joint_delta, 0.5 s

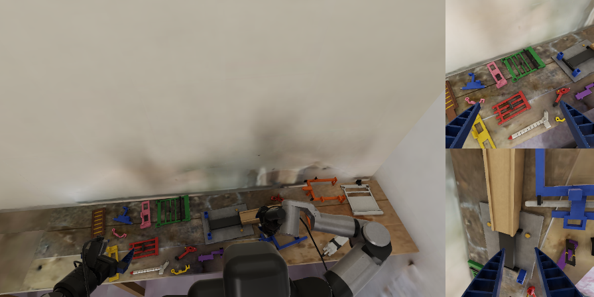R joints -69 -79 53 -134 -77 68 63, 360 -133 143, 34 24 -91, -91 -16 -38, 38. L joints 48 57 92 -123 -57 -80 -65, 241 421 335, 75 -29 -60, -38 -93 -2, 102. Camera -65 41 1203, 65 -4 -76, -9 -100 -3

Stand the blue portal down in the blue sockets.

R353697612610446838522499
